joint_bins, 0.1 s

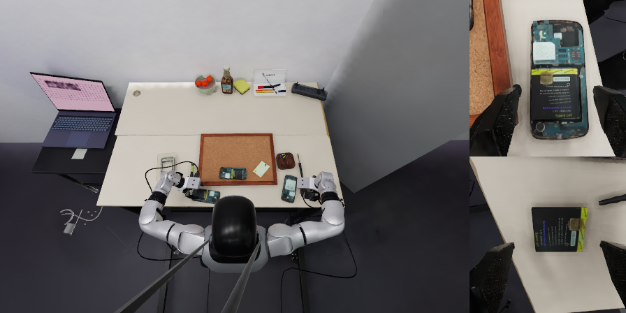R joints -52 -88 65 19 12 2 68, 234 -355 45, -2 1 -100, 98 -18 -2, 73. L joints -37 71 -40 11 -25 -8 -77, 232 174 50, -12 -62 -77, -99 16 2, 60. Camera -46 -2 1002, 44 1 -90, 1 -100 -1

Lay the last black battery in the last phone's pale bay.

129 132 129 134 127 126 126 231 128 128 128 128 128 128 128 185
